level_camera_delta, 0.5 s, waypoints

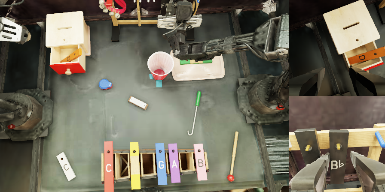R 112 657 549, 0 1 100, 100 -1 0, 39. L -410 618 392, 12 90 41, 96 0 -28, 42. Camera 854, -1 96 28, 100 1 0

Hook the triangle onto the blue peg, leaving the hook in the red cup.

R500499469500499500501 L500500500500500500501
